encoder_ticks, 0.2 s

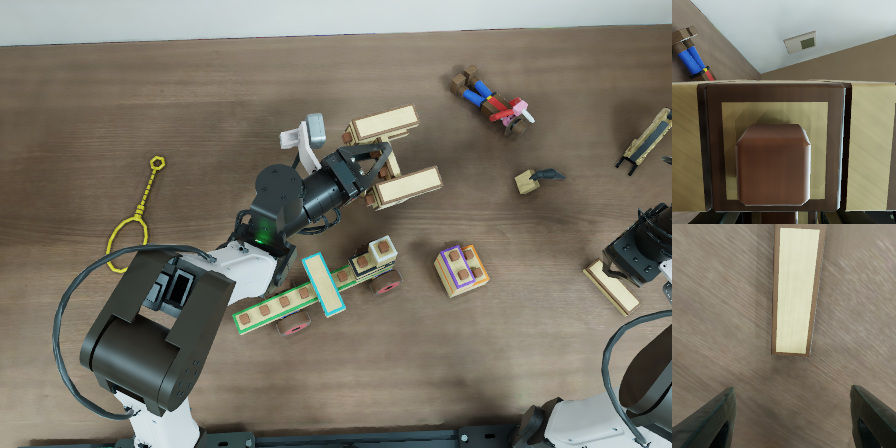R joints -33 96 70 -61 -1 111, 261 -408 95, 4 -1 -100, -60 80 -3, 52. L joints -28 110 46 61 29 -73, 405 -45 172, 56 -82 -5, -20 -19 96, 31. Camera 29 31 896, 35 -1 -94, -3 -100 0
1674,3140,2839,1357,2031,3306,52,1731,3298,2573,2739,2379,1219,31

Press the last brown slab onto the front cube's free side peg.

1654,3154,2816,1373,2038,3304,53,1733,3299,2574,2732,2378,1222,0
